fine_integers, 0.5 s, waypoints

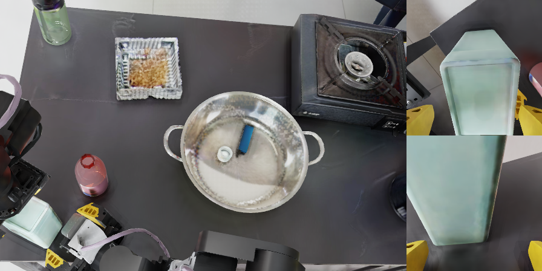R 180 155 23, 53 78 -32, 83 -55 3, 82. L 193 221 154, -3 1 -100, 85 -53 -3, 72. Camera 8 24 861, 41 -15 -90, -5 -99 14
18027,15505,2320,-19229,-10641,-13995,8232,19343,22097,15360,-27265,-15122,279,7194

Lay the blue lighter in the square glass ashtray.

16844,11555,10320,-18130,-10149,-14375,8214,19933,21869,18560,-27376,-15131,235,7162
